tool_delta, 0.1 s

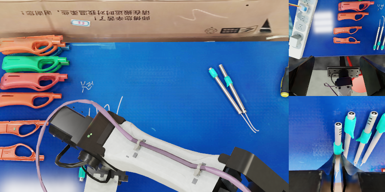R -70 794 187, -4 100 3, -99 -4 9, 8. L -354 500 237, 2 89 46, 100 0 -4, 87. Camera 817, 0 93 36, 100 0 0

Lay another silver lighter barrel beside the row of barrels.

R503496501503501499492 L500500500
